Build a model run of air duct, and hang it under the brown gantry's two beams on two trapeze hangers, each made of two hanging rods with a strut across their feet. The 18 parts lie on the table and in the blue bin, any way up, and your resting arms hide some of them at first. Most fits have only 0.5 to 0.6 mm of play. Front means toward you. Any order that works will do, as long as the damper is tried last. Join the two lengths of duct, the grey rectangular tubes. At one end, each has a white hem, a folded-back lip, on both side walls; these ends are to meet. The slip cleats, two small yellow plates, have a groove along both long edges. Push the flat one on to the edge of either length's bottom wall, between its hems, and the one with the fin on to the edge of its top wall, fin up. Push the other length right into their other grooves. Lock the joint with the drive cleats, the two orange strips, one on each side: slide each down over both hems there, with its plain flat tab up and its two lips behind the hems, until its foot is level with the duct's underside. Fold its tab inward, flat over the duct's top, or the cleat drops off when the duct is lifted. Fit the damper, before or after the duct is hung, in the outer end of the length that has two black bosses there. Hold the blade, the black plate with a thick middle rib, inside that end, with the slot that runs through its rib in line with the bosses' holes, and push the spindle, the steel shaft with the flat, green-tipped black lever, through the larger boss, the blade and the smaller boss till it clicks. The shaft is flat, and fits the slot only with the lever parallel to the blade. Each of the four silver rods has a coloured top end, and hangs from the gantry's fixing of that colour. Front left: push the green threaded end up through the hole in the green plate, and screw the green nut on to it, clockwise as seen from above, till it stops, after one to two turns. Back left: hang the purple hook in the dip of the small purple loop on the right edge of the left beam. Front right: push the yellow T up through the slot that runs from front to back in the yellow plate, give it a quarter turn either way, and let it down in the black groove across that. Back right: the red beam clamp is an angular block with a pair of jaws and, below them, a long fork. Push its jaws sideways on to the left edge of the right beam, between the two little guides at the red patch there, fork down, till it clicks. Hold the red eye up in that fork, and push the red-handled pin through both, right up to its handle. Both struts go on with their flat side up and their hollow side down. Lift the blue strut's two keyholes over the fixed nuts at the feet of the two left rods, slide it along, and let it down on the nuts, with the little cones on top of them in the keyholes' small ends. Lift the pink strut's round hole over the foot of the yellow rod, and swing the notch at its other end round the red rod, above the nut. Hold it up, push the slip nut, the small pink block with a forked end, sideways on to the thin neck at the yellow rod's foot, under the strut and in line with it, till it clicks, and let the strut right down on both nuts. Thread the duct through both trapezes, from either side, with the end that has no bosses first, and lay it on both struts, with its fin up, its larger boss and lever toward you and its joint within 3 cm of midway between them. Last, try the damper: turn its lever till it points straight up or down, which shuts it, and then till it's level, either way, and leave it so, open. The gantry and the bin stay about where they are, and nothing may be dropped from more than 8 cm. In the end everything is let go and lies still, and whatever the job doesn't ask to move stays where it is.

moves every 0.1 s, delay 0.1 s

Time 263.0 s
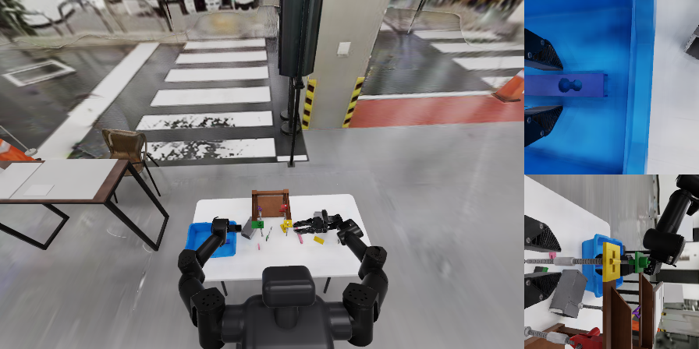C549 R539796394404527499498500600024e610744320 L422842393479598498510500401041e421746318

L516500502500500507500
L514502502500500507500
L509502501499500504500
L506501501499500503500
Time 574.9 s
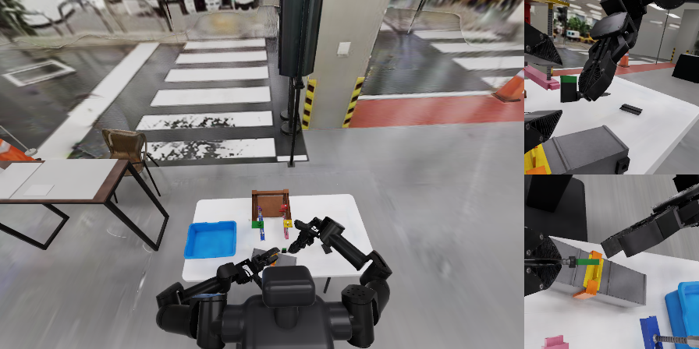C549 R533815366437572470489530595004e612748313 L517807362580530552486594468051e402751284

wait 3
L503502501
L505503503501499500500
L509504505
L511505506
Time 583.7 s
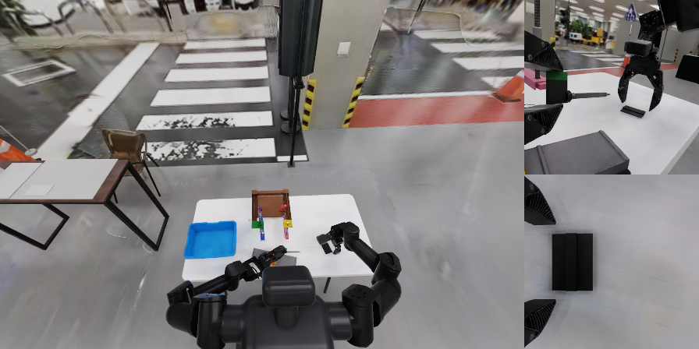C549 R603847384500600500470500595082e620742311 L525811367579529554486594469038e409758288

R500504499500500500488
R500501500500500500491
R500500501500500500494
hold
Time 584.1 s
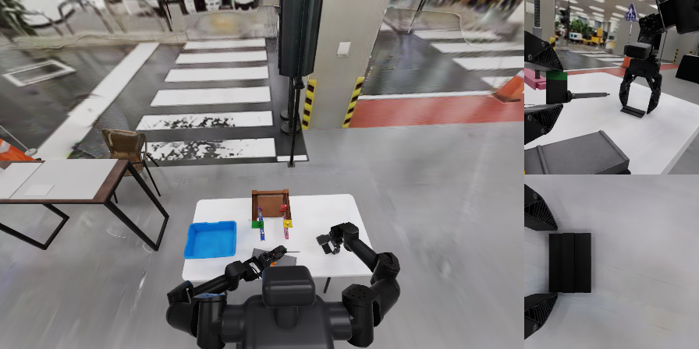C549 R603848384500600500470500595070e620742311 L525811367579529554486594469038e409758288

hold
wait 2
R500500500500500500495
R500500500500500500495
hold
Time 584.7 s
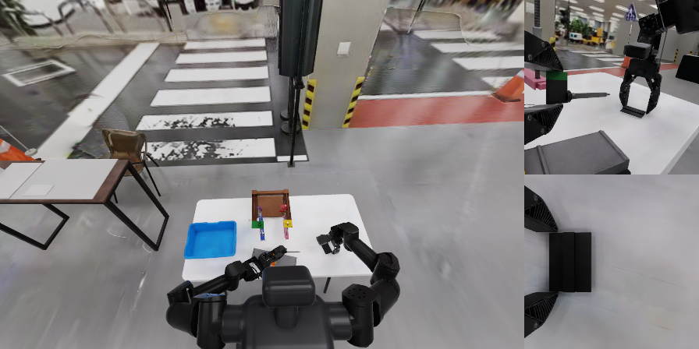C549 R602848384500600500470500595068e620742311 L525811367579529554486594469038e409758288

hold
hold
hold
R500500499500500500460
R500500499500500500460
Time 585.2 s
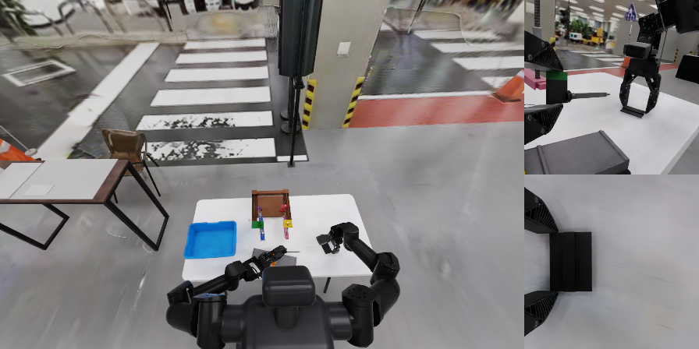C549 R602848385499600500470500595065e620742311 L525811367579529554486594469038e409758288

R500501499500500500460
R500501499500500500460
R500501499500500500460
hold
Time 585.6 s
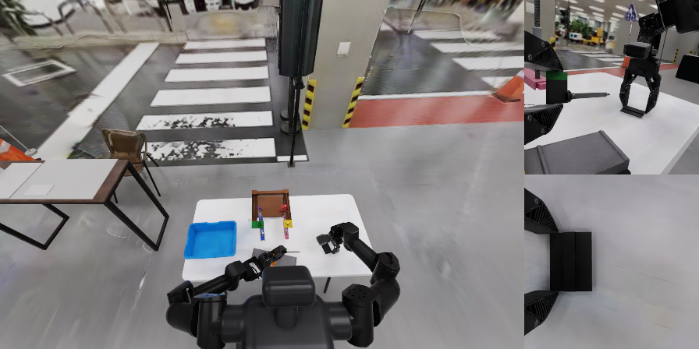C549 R602848385499600500470500595065e620742311 L525811367579529554486594469038e409757287

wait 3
R500497499 L496499494498498498490
R500493499 L492499487497497497490
R500485500 L488500475495495495490
R499478502 L485500469494493493490
R499481502 L489501473494494495490
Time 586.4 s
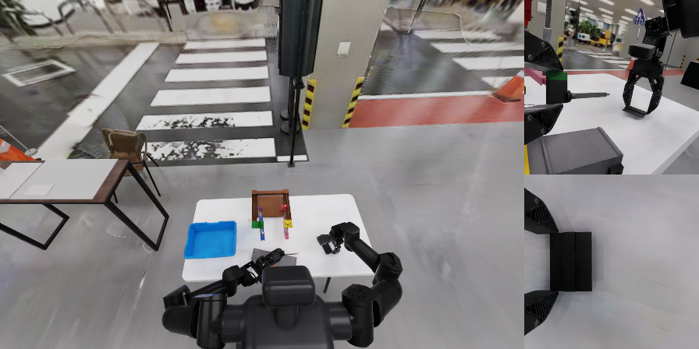C549 R603845383500600499470501595065e622741310 L520811362577528558493593464038e406756282

R498482495 L490501473494493494490
R498481486 L488499470493491492490
R498484486 L490504471493493494490
R497487480 L492502475493493494490
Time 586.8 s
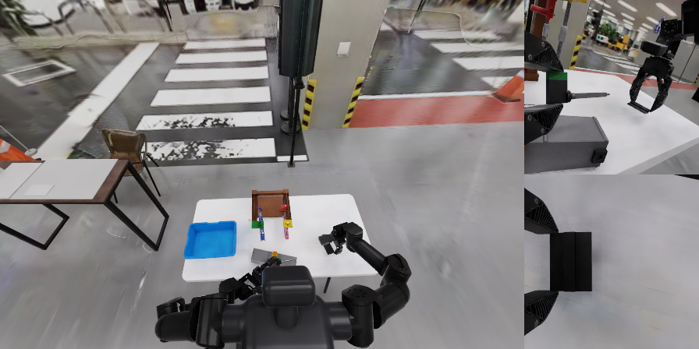C549 R603837379500600500470500595065e628736304 L515811349572526564507589456038e402754272

R498487472 L491502475493492493490
R499488469 L492503474493493493490
R493490469500501500490 L492504473492492492490
R488491468500503500490 L491505472492490492490
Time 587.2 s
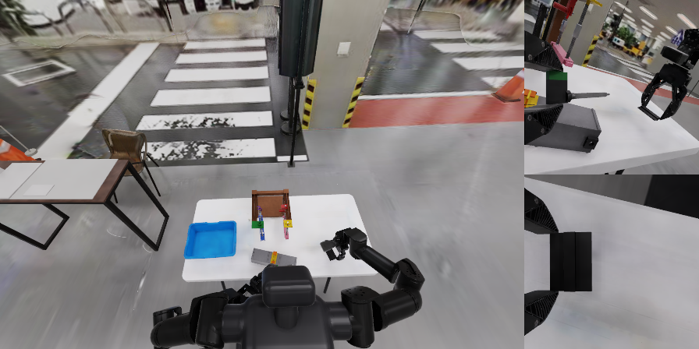C549 R604834368500600500471500596065e634732298 L512812342568525569520584450038e401753266

R487494477 L495505478493493494490
R479499485501505501490 L497505479493493494490
R470502489501510501490 L496504479493491492490
R469503489500508501490 L498505480493492493490
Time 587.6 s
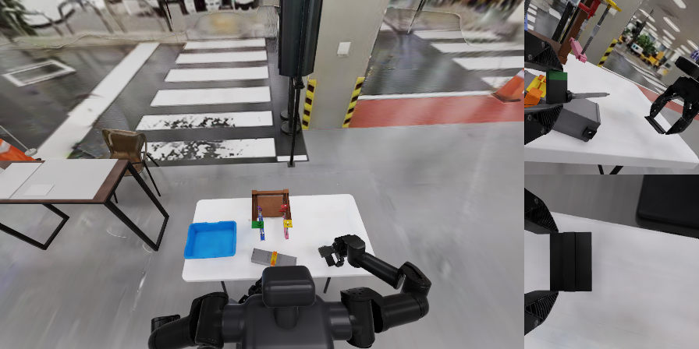C549 R596833359501600500481500598065e635732294 L508814332560525576537576446038e401752259

R469504493501508501490 L500505482494493494490
R467506495501510500490 L500506483493492493490
R461507494500510501490 L500507483493492493490
R462507494500510501490 L501507484493493493490
